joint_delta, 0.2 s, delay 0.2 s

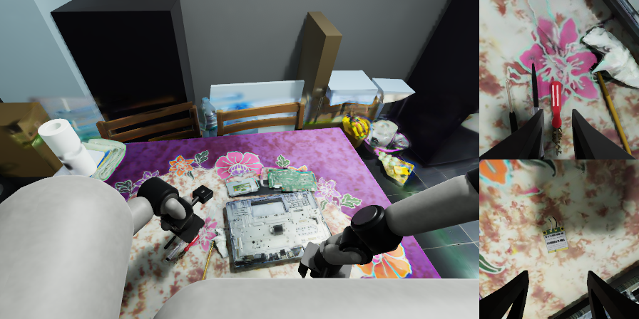R joints -67 39 -118 -102 -22 6 -34, 254 -126 68, -14 8 -99, 51 86 0, 51. L joints 2 52 -25 -124 35 72 0, 387 197 64, 17 -12 -98, -57 -82 0, 24. Torso joints 720. Base. Camera 66 58 695, 69 0 -72, 0 -100 0

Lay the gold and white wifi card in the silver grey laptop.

R516499510504437462478501 L500500500500500500501501 B500500500
